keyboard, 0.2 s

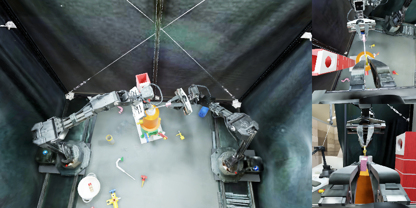R 102 900 442, -88 -33 -34, -35 -2 94, 9. L 7 854 409, 68 71 20, 28 0 -96, 3. Camera 1226, 4 90 44, 100 -4 0

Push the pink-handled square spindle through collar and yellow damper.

R> x2 L> f4 x3
